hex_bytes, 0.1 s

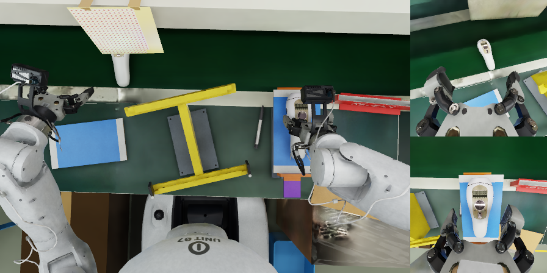R 263 795 72, -1 87 50, 100 1 1, 104. L -362 748 163, 21 56 80, 97 -1 -25, 120. Camera 962, -1 100 3, 100 1 0

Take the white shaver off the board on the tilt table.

7CE7FF89A800800800236800800800800800800000
